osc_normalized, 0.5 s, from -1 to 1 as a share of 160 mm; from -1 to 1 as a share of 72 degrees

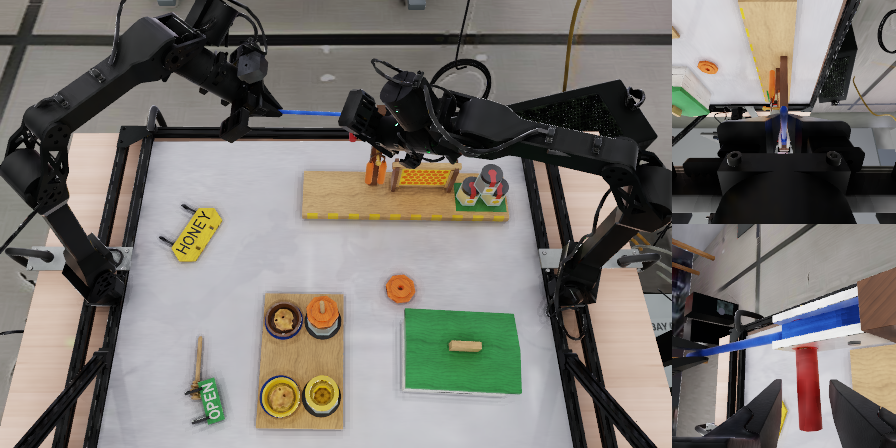R 210 -35 267, 50 61 -62, -1 -71 -70, 24. L 250 108 269, -1 -71 -70, 100 -1 0, 7. Camera -314 8 1000, 43 -1 -90, 0 -100 1

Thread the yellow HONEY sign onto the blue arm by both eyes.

[-0.099, -0.034, 0.059, -0.001, -0.001, -0.002, 0.32, 0.003, 0.079, 0.081, 0.004, -0.002, -0.001, 0.25]
